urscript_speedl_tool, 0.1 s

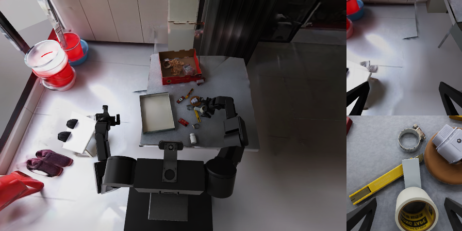R 229 1228 694, -48 87 16, 29 -1 96, 93. L -393 1155 609, 0 62 78, 100 3 -2, 99. Camera 1255, 1 88 47, 100 -1 0

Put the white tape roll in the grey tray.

speedl(in_tool([-0.017, -0.016, 0.018, 0.04, -0.08, -0.05]), a=5) # right
rq_move(18) # right
speedl(in_tool([0.000, 0.000, 0.000, 0.00, 0.00, 0.00]), a=5) # left
rq_move(3) # left
